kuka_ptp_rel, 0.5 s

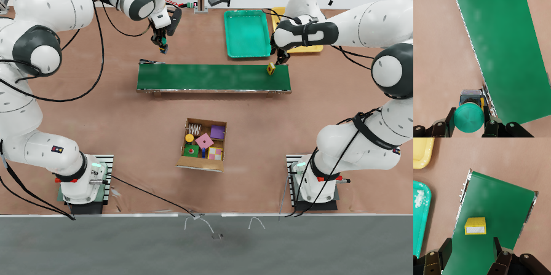R joints -17 5 36 -131 -4 136 94, 499 -357 181, 0 0 -100, -95 -30 0, 60. L joints -10 27 -25 -97 15 122 68, 572 178 207, 3 1 -100, -95 32 -2, 40. Camera -224 -12 1124, 33 -2 -95, -1 -100 1

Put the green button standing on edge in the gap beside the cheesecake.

L: PTP_REL {A1 -1.83, A2 -4.84, A3 -1.85, A4 -4.54, A5 -2.05, A6 -0.08, A7 -4.40}
L: GRIP(24.9)
